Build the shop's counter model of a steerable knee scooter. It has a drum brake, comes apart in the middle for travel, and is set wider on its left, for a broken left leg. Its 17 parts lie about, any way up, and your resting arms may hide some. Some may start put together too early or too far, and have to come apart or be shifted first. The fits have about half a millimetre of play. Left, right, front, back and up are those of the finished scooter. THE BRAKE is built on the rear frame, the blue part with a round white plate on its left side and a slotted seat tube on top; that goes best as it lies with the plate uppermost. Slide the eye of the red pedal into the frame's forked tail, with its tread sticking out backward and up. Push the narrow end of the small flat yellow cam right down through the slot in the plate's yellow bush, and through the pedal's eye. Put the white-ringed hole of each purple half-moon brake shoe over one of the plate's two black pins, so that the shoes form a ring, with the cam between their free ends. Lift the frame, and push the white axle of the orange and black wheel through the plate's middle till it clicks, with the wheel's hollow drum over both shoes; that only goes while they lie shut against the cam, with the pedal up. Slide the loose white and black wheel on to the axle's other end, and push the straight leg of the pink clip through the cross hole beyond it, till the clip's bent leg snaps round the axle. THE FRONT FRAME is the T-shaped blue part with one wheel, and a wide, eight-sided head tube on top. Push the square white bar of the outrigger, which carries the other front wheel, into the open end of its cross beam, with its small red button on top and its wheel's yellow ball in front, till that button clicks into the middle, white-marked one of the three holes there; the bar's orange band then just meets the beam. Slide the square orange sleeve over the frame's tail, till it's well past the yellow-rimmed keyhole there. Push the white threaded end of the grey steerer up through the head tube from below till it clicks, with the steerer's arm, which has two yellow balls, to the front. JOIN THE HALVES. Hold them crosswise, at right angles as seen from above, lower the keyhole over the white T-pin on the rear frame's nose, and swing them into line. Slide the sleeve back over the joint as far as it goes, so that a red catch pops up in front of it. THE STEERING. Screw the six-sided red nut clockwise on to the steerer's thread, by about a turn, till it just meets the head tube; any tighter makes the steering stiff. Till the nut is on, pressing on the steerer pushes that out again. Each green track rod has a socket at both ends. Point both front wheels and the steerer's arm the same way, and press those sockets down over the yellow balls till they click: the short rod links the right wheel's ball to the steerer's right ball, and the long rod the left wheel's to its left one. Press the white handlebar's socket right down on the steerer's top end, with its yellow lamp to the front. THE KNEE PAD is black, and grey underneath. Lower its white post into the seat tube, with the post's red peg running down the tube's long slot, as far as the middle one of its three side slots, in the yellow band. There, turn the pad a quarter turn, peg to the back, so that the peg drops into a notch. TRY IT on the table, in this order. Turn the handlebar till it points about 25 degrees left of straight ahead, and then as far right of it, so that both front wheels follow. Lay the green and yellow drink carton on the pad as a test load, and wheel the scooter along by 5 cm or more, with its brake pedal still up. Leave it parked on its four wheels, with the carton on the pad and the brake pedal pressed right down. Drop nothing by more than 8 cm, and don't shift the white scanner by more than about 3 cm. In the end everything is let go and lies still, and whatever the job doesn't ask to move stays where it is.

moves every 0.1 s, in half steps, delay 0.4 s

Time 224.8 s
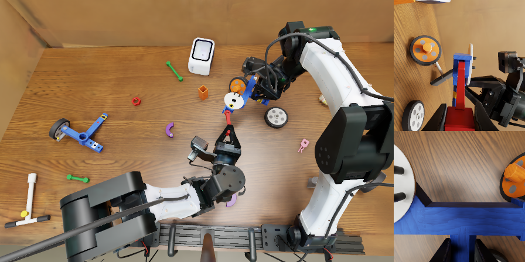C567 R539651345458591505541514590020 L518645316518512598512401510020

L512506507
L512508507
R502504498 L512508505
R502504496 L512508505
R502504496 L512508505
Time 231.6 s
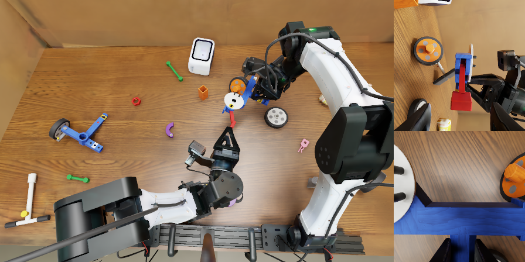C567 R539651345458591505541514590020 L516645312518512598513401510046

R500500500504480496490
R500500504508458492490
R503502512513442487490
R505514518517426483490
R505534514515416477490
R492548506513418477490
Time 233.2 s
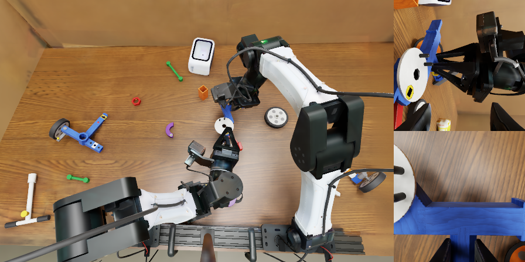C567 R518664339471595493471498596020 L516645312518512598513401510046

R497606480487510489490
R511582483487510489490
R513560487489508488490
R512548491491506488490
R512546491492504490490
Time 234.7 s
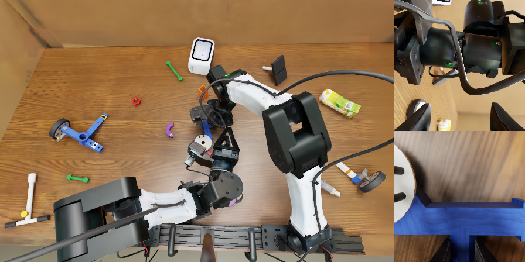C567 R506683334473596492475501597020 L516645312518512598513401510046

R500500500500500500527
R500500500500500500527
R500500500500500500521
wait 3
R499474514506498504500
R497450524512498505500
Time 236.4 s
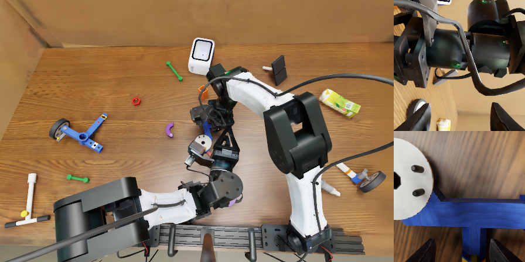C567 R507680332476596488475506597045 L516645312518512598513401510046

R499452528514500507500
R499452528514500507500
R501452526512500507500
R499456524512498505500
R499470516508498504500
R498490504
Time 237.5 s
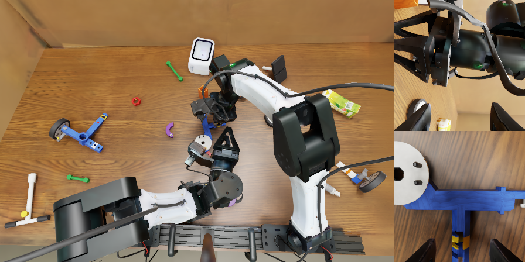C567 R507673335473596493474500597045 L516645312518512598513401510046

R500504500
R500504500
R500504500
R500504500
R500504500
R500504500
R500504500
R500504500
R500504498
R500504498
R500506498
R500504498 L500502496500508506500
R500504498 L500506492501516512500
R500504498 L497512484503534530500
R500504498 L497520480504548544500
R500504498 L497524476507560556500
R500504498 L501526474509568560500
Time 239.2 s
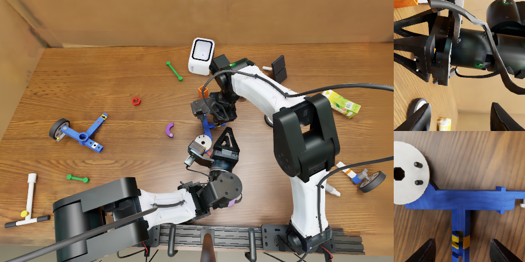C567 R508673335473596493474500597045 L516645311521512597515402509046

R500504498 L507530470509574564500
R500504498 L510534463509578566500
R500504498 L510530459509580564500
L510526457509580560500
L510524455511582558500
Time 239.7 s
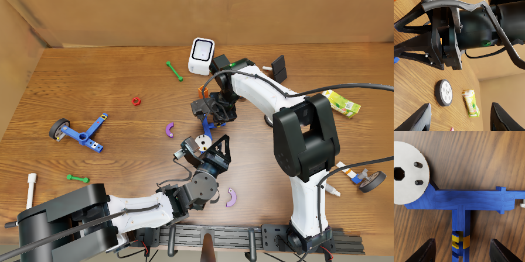C567 R508673335473596493474500597045 L512650307547522586547412497046

L510520457511582556500
L514508461513584551500
L519492469516584545500
L519488471516584543500
L515490473516582543500
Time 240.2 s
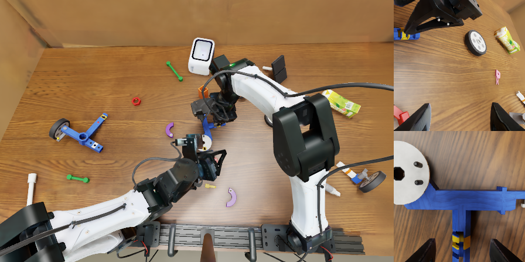C567 R508673335474596493474500597045 L508660298565551557574440470046

L511494477518582543500
L507504482516580545500
L503510484516578547500
L503510486516578547500
L503510488516578547500
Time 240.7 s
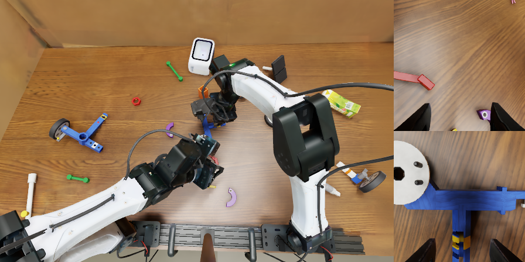C567 R508673335474596493474500597045 L507664290562575523566466433046

L503514488516578549500
L500518492518576549500
L496520494518574551500
L494528498516568547500
L496536502516560543500
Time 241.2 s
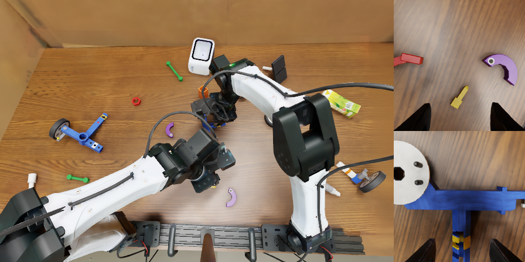C567 R508673335474596493474500597045 L503667283535594498532486406046

L496538508514542531500
L499536512511526521500
L501520516507512512500
L505512516504506506500
L507506514
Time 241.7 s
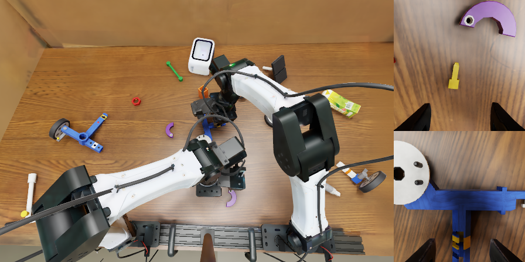C567 R508673335474596493474500597045 L501673278504600495492495400046

L509504514
L507504512
L509504512
L506504510
L504502508
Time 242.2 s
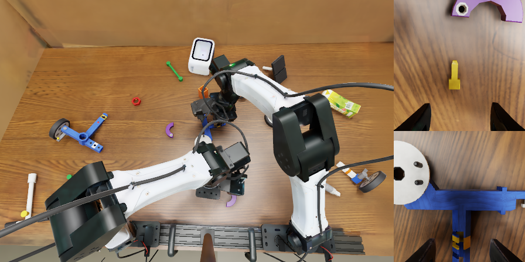C567 R508673335474596493474500597045 L500675279500600496486496401046

L502500504
hold
hold
hold
hold
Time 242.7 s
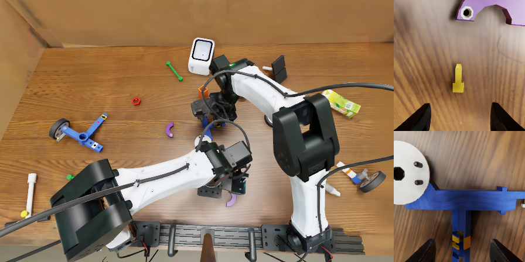C567 R508673335474596493474500597045 L501675280499600497486497401046

L502510500500500500487
L506518500500500500487
L506532498500502500493
L504538496
L498538492
L487532487496502506500
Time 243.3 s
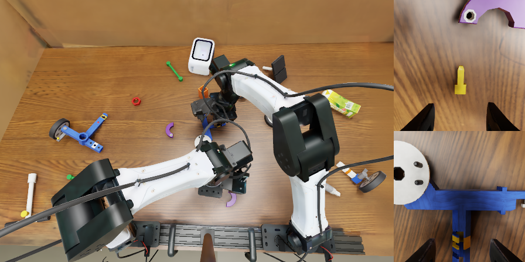C567 R508673335474596493474500597045 L503676281500600498486498401034

L483530483496502506500
L481530483496502506500
L481532483496502508500
L479532483496502508500
L479526483496502506500
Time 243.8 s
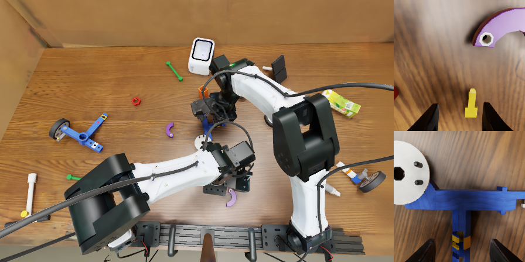C567 R508674335474596493474500597045 L506681282502600499486499401034

L479526483496502506500
L481526483496502506500
L479524483496502506500
L479518483496502506500
L479514483496502506500
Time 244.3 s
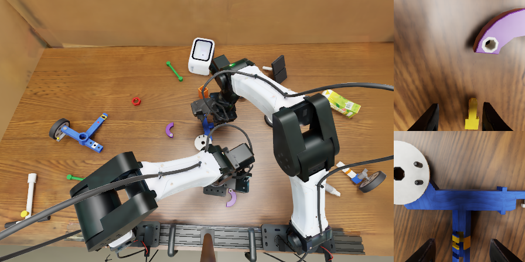C567 R508674335474596493474500597045 L506684282502600499485499401034

L481512485496502506500
L481512485496502506500
L481512485496502506500
L485510487496502506500
L490506490
L494504494
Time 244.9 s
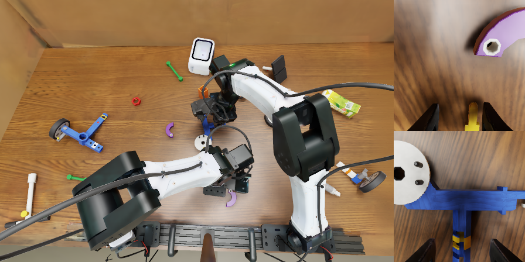C567 R508674335474596493474500597045 L505686282502600499485499401034

L494502496
L494502498
L494502498
L496502498
L498502498500500500467
L498502498500500500467
L498502502502500500489
L498502506502498500495
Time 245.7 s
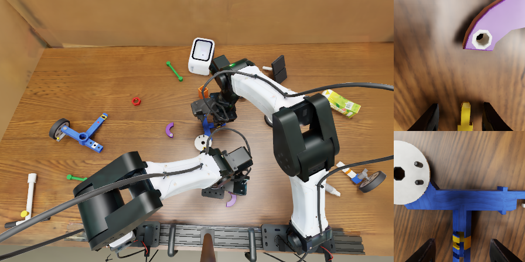C567 R508674335474596493474500597045 L504687281500600498485498401034

L498502506502498500495
L498502506502498500495
L498502506
L498502506
L498502506
L500502504
L500502504
L500502506
L498502506
L498502506
L498490506
L498476506502494500495
R492490502500502506493 L493464512498478496495
R486478505502502510493 L493452520494462490495
R464448510505506524500 L498450532489440483495
R447420515508510536500 L500454534485426477495
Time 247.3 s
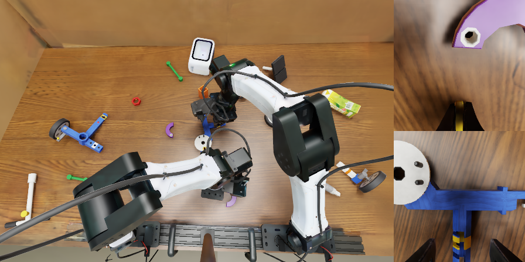C567 R508674335474596493474500597045 L503687279498600496484495401006

R429388523512512547500 L499460530481418477495
R417358530519514555500 L495464524477416477495
R409340532521516559500 L495464520475414477495
R409332530519516561500 L497462520475414477495
R411356524515514555500 L497460520473414477495
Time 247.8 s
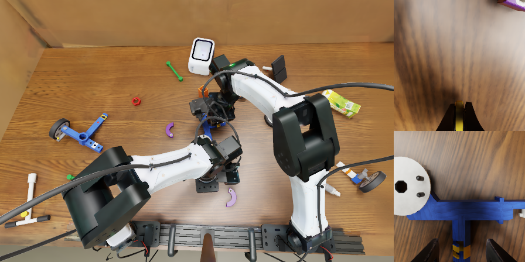C567 R503671335464593492477499597039 L497683284501599489517489402006

R413376516512510547500 L499458522473416477495
R426410508508508536500 L497458522471414477495
R444432503505506526500 L497456524471414477495
R466442500505504516500 L497454524469412477495
R482450497503502512500 L497450528469412475495
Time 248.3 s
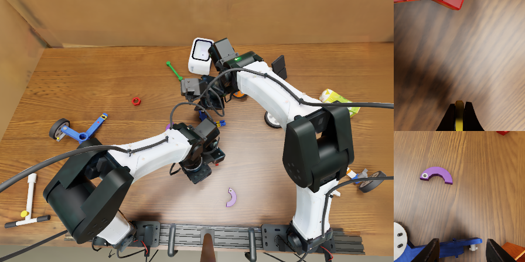C567 R488653342437577507490483598039 L491682287516596479564473428006

R488452499504500510500 L495448530467412476495
R488452501506500510500 L496446532467410476495
R490452500506500510500 L494444532465412474495
R490452500508500508500 L492444532463412472495
R490454502508500508500 L490442535463414472495
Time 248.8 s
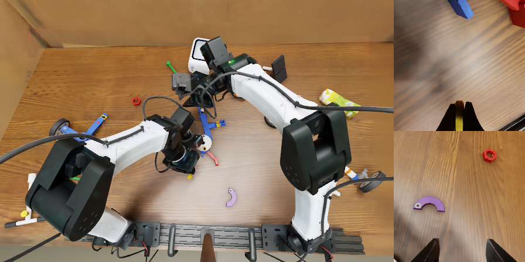C567 R483650342432573508493483598039 L486678290536590475588459478006

R492460502508500506500 L490440535462416470495
R492472502506500506500 L488438537462418468495
R494484504 L486436539460418468495
R498494504 L484436539460420466495
L482434539460422464495
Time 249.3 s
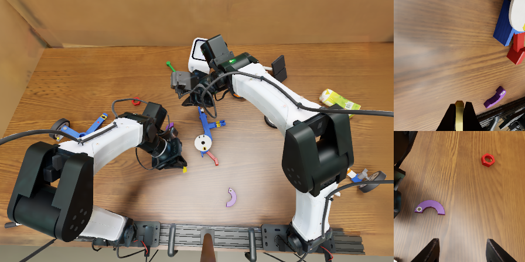C567 R482646342430571509494482598039 L481673294557580480579453539006

L478432537460424462495
L476430537462426460495
L474430541464432460495
L474432547464436460495
L482440573472450465495
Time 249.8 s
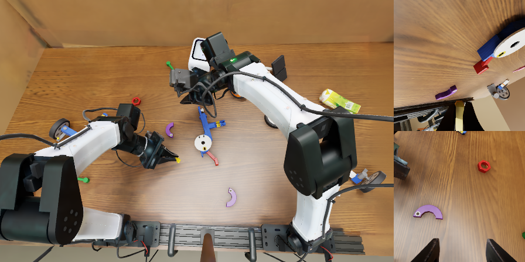C567 R481644342429570510494480598039 L475667300574567495540462583006

L491446599483464471495
L498454634491478478495
L501460652497486484495
L504464656501490488495
L507466648503494488495
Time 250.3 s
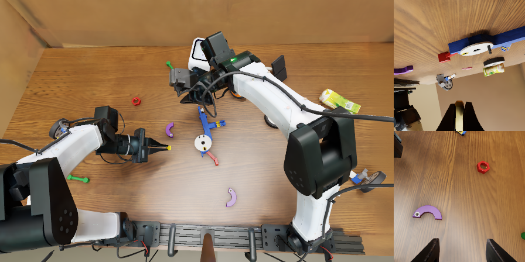C567 R481644342429569510494480598039 L470661309583555511501480598006

L512466618504496490495
L510466588504498490495
L510466550504498490495
L508468532504500490495
L509468520504500490495
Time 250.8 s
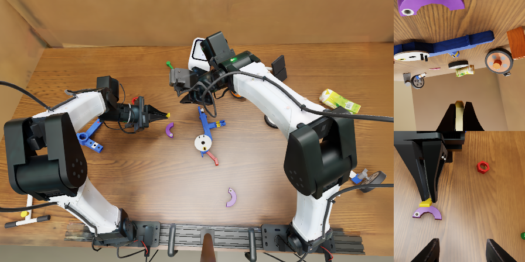C567 R481644342429569510494480598039 L469660338583553515494482598006

L509468520506500492495
L509468518506500492495
L509468518506500492495
L507472516506500492495
L504480508504500494495
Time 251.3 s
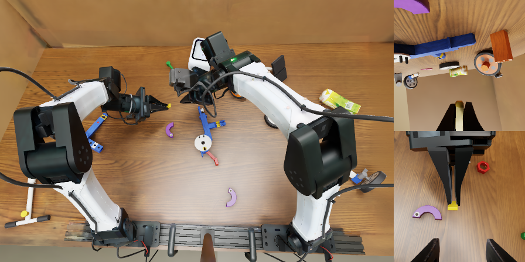C567 R481644343429569510494480598039 L469660342584553515493484598006

L502490504
L500494502
L500496502
hold
hold
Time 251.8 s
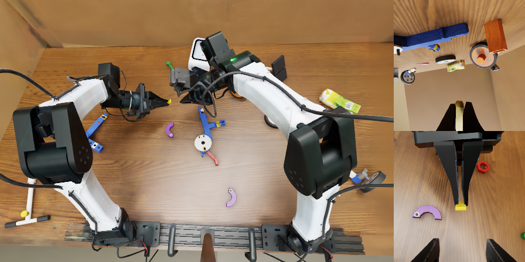C567 R481644343429569510494480598039 L470657344586549516492482598006

hold
R488506501500500498500
R478508499500500496500
R478512499
R478526499498502494500
R482536501496504492500
R484542503494504492500
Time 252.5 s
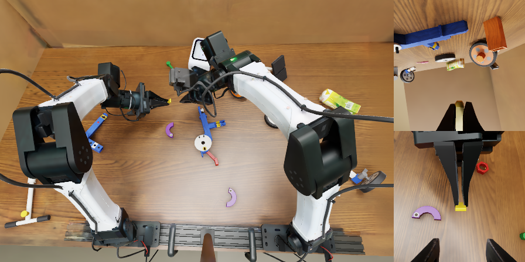C567 R480642343428569511494478597039 L470656344586549516492482598006

R484544503494504492500
R488542503494504492500
R488542503494504492500
R486542503494504492500
R490540502494504494500
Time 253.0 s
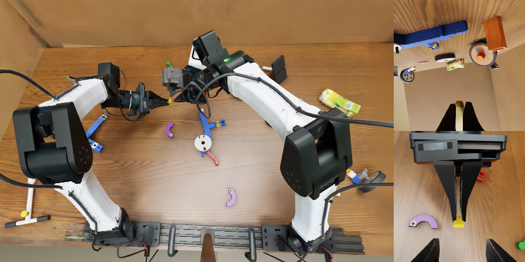C567 R476642343428569512493476597039 L470656344586549516492482598006

R494538502494504494500
R498534500494504494500
R500534500492504492500
R500536500492504492500
R500534498492502492500
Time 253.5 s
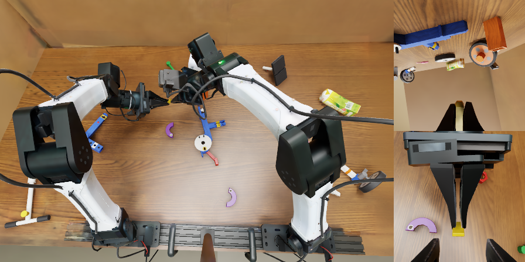C567 R474644343429569512493476597039 L470656344586549516492482598006

R502532496494502494500
R502518498
R502508498
R500506498
R500506498
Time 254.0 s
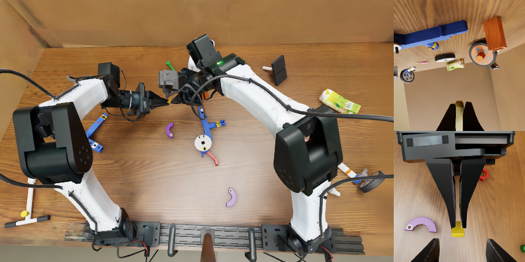C567 R474647343430571511494479597039 L470656344586549516492482598006

R500504498
R502506498
R502506498
R502506496
R502506496
R502504496
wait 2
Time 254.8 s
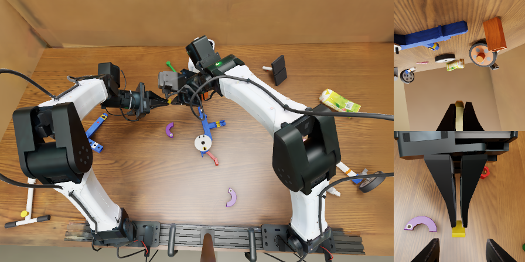C567 R474647343431571512494478597039 L470656344586549516492482598006

hold
hold
R494504500
R490508500
R488510501
